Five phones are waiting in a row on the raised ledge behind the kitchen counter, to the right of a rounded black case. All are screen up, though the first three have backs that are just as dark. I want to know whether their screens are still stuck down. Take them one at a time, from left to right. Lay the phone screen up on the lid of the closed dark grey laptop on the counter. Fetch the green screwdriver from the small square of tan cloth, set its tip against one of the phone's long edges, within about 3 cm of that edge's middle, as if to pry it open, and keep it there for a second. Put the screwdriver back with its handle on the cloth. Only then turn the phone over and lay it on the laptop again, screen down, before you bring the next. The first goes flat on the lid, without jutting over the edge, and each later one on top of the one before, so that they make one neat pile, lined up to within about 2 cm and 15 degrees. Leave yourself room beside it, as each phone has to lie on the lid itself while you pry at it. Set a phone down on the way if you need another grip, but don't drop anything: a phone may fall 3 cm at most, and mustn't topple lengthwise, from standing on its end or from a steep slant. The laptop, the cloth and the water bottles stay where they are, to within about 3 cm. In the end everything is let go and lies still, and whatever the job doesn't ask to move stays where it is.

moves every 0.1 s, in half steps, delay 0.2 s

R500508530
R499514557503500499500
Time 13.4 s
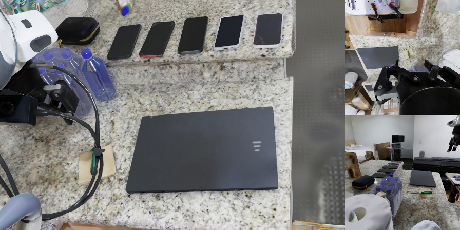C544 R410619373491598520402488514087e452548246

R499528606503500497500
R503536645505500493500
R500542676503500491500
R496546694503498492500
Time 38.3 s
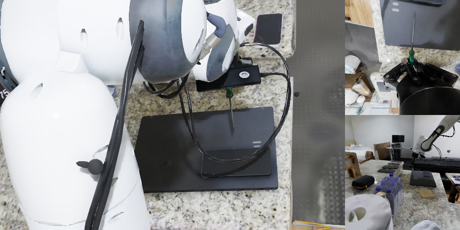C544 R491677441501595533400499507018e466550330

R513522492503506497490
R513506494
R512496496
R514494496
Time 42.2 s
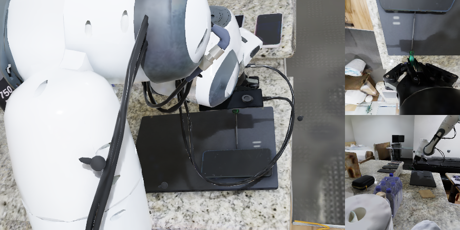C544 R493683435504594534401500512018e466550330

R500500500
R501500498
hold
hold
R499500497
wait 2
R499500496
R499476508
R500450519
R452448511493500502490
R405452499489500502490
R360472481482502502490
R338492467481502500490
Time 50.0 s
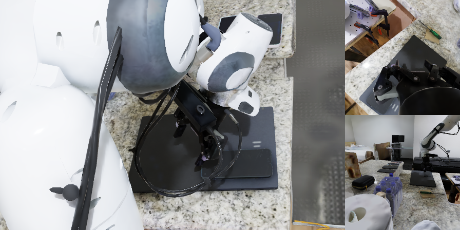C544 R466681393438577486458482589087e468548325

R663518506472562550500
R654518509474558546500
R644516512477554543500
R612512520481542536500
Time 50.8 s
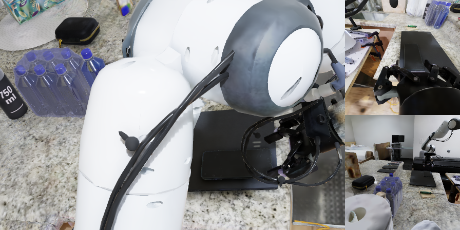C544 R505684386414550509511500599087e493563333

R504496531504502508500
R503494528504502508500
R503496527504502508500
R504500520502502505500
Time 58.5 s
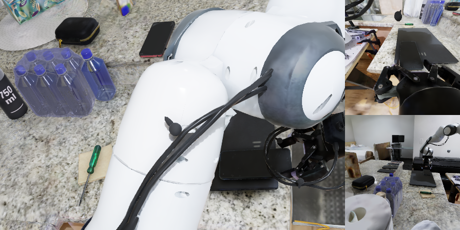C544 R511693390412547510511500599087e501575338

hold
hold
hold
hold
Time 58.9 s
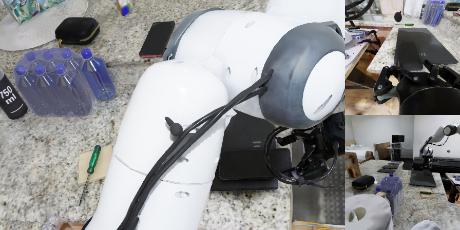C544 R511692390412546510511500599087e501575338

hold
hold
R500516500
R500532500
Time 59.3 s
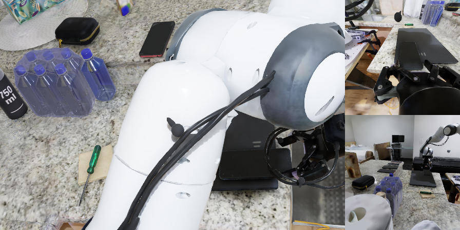C544 R511693390412546510511500599087e502576338

R500532500
R502526501
R503516503
R505508504
R505502504
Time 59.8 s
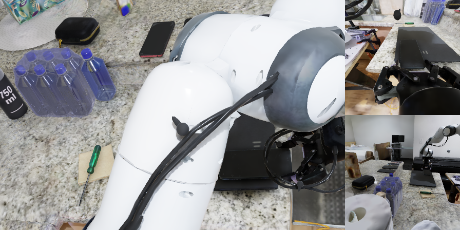C544 R510696389412546509511501599087e502577338

R503500503
hold
hold
hold
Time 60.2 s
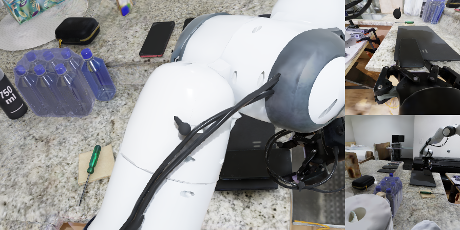C544 R511697390412547510511501599087e502578338

hold
R497500501500502500460
R497500501500502500460
R497500501500502500460
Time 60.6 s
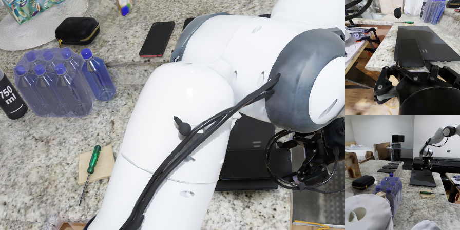C544 R511697390412547510511500599086e502578338

R497500501500502500460
R497500501500502500460
R497500501500502500460
hold
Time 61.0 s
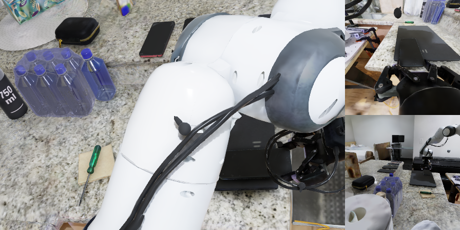C544 R511697390412547510511500599080e502578338

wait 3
R498494499
R498488499
R496470501
R496454501
R485430506504496499490
R475410510508492501490
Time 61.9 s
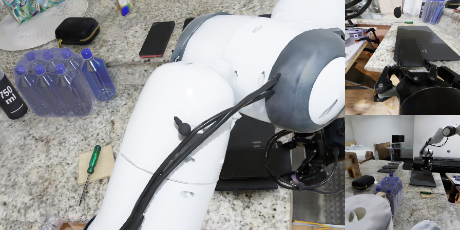C544 R511696390412547511512500599080e502577338

R461392516523484500490
R447382518538476500490
R434378519558466499490
R425378521571460497490
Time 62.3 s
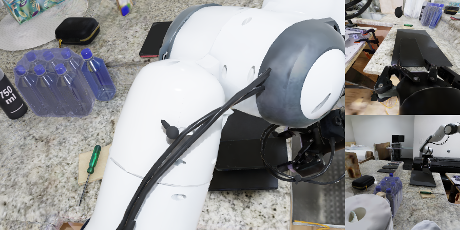C544 R508687394413547511507490599080e499571336

R417384524588452497490
R412390529599446496490
R407406531612442494490
R406418533620440495490
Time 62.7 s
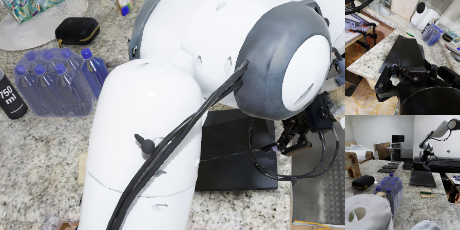C544 R499674399412546511489457590080e494563332

R407440537627438493490
R408456538634438493490
R410470541636438492490
R412476541641438492490
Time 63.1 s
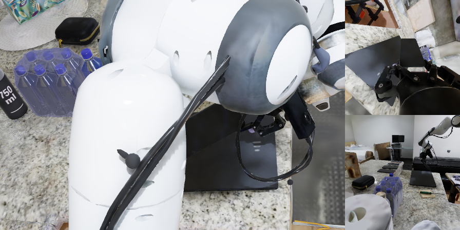C544 R483665407410542510463413533080e488558330

R414480540639440491490
R418478541639442491490
R423480539632446493490
R429484539627448493490
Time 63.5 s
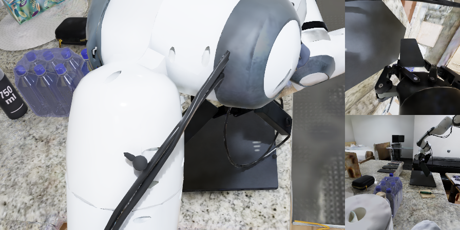C544 R470664414409539510460414468080e486558331

R437490535616454494490
R445496536609458496490
R455500533594464497490
R462502529583468499490
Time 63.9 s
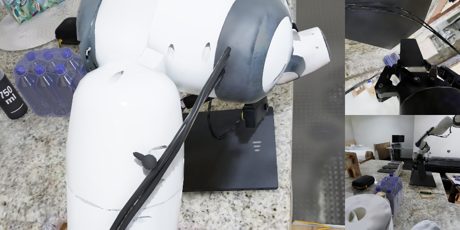C544 R458664419408538510472454416080e485558332

R475498523563476501490
R485496520546482501490
R497490516529490502490
R504488514518494502490
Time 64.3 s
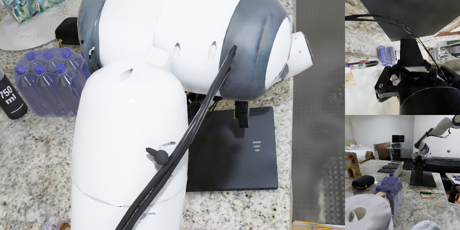C544 R451666422407536510485489402080e485559334

R506484513512496502490
R507484511509496503490
R507484511508496503490
R507484511508498503490
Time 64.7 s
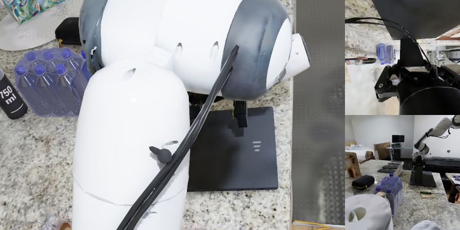C544 R450667423407536510488496401080e485559334

R505486510505498504490
R504488508
R501492503
R500496500
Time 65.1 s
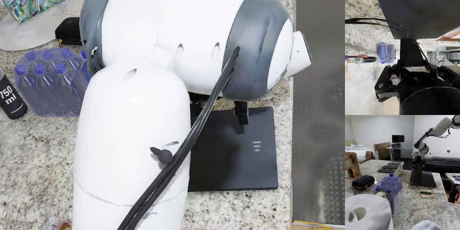C544 R451665424407536511488499401080e485560334

hold
hold
hold
hold
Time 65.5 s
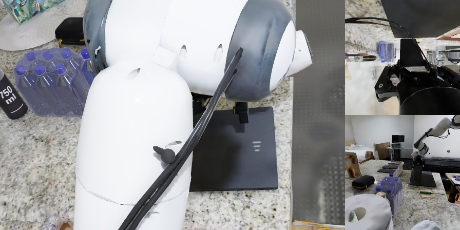C544 R451665425407534510489499401080e486560334

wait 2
R500514500
R500528500
R511538499500500494490
R522544499499500489490
R532552498498500480490
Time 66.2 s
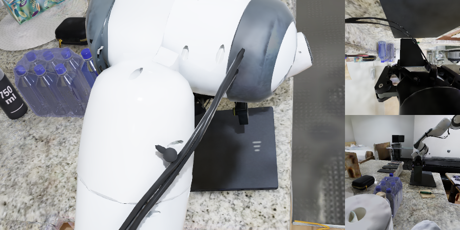C544 R451666424406533510489499401080e486561335

R541556497498498476490
R544564496497498472490
R544572496496498469490
R542580495497498467490
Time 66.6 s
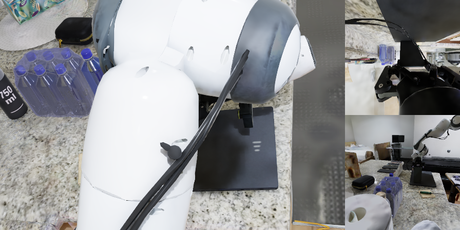C544 R454670424408537511489500401080e487562336

R537584496495498466490
R530586498495498466490
R526580498496498469490
R520568498497498473490
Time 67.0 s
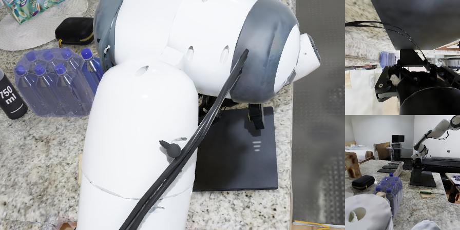C544 R460678424413547510488500401080e487563336

R517560495495498477490
R515554494497498478490
R515550494496498480490
R513546494496498482490
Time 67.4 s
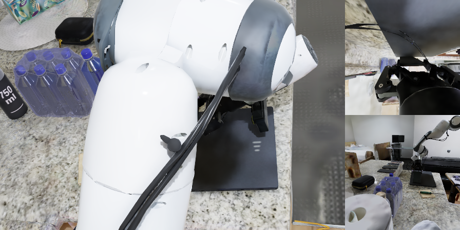C544 R461685424417555510489500401080e486564338

R511544493496500482490
R511544491496500482490
R511544491496500482490
R511540491496498482490
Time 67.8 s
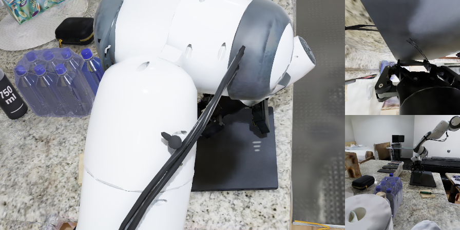C544 R462688424419558510489500401080e486564339

R510534489495498483490
R510528491496498486490
R508526490496500488490
R508524488496500488490
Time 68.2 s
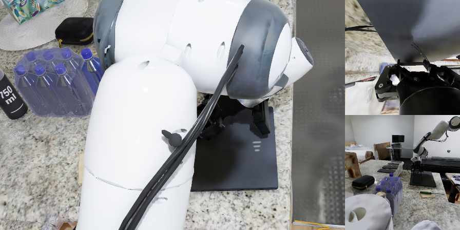C544 R462691425421560509489501401080e486565340

R508524488496500488490
R508520490495500490490
R506514489496498492490
R503506491
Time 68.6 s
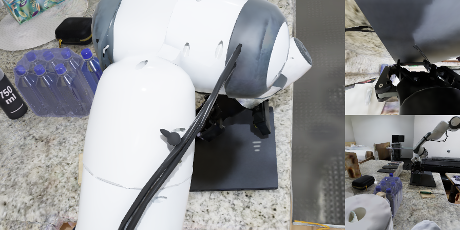C544 R463692424422562509489500401080e485565340

R503502492
R500498494
R499496496
R498494499
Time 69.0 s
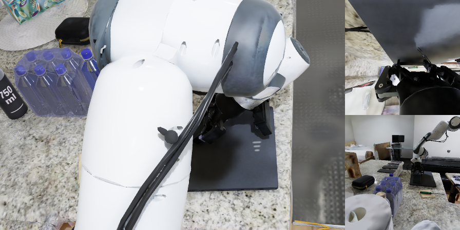C544 R464694423424565508489499401080e484565341

R497494501
R499494502
R497494501
R497494501
R497494501
R499494502
R499494502502502501514
R499494502502502501507
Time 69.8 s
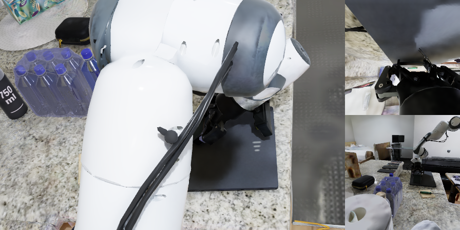C544 R464694423424565507489499401080e484565341

R497494501502502501507
R497494501
hold
hold
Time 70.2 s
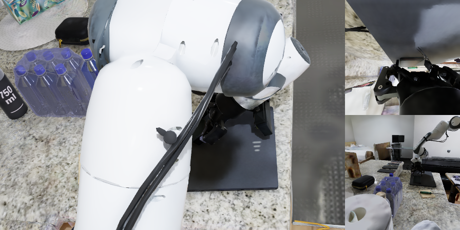C544 R464694423424565508490500401087e484565340

R497502501
R499502504
R501502504
R501502504
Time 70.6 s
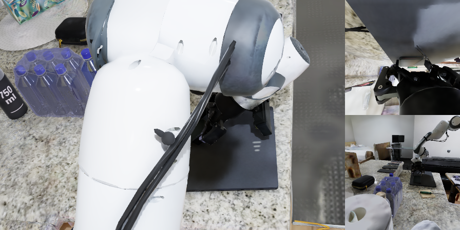C544 R463693423424565508489499401087e484564340

R503502503
R509476503
R516450501
R510412527495518496500
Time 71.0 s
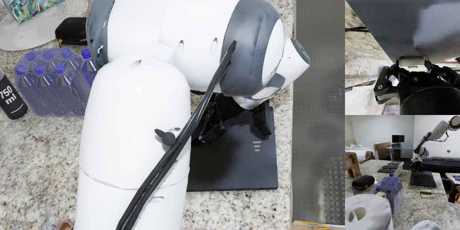C544 R463693423424564509488500401087e484563339

R500378549489536494500
R475374572482554490500
R458386585477568486500
R443406590476574483500
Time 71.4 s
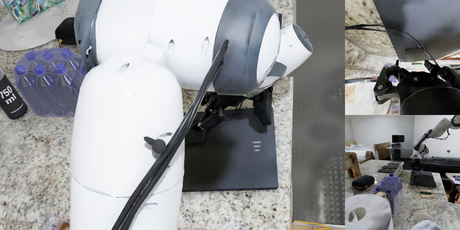C544 R466683429426565516477498403087e481560336

R436420592474578483500
R438426593474580485500
R441426596476580485500
R448430601477582486500
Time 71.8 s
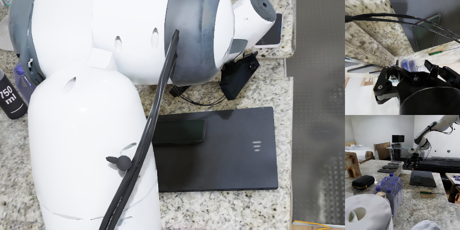C544 R458668444441574534443491419087e470551330

R457442595477574486500
R471458579482558490500
R479474584484554490500
R493488569487542494500
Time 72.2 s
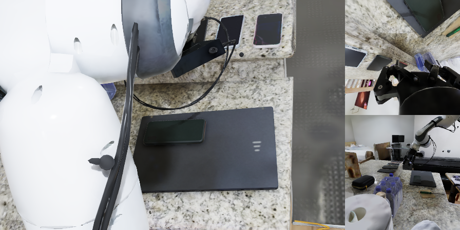C544 R449658458463582544415489448087e460549329

R492496584486546491500
R490504577488538492500
R484514596487546489500
R485518586489538490500
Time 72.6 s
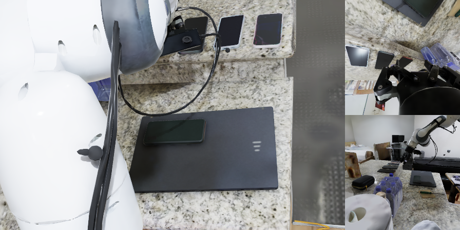C544 R446653466476586546405489471087e455550331

R480524607486550487500
R478530617482554485500
R479532628481560483500
R480530618482550483500
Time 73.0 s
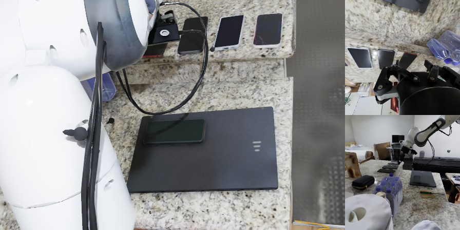C544 R443653475489589544401491494087e449555338

R486530603487540483500
R497526575491524484500
R506518551494512485500
R510512533496506488500
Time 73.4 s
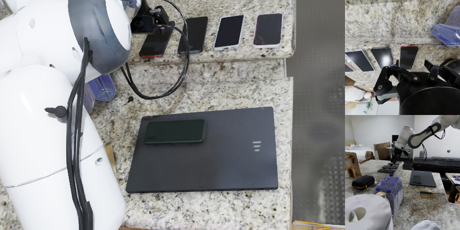C544 R439656489502592538402494521087e441566349

R508506520496502488500
R506504513495502490500
R503506510495500490500
R501504511497500490500
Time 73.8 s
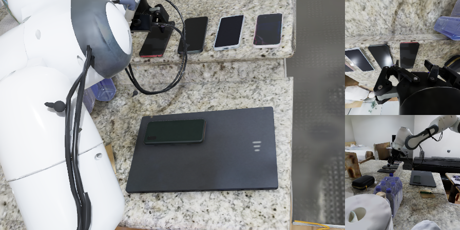C544 R440657492505593538403495523087e439571352

R499504510500500494500
R497502508
hold
hold
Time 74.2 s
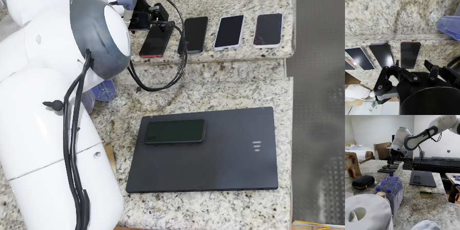C544 R440658493508593536403500524087e438573353

R503496497
R501496496
R499498496
R499498496
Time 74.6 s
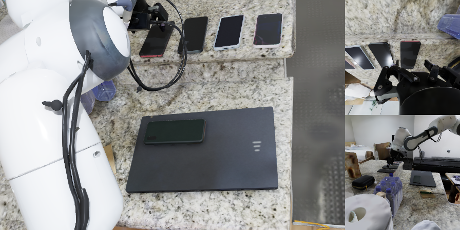C544 R440658494509593536403500524087e438574354

R499498496
R499498496
R499498496
R499498496
R502520507
R504542518
R506562525
R505578534
R501576539
R499566540
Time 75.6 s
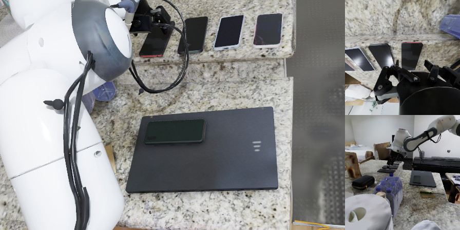C544 R441662494509593535403501524087e438575355

R495544534
R492524529
R491510525505498504500
R493508521
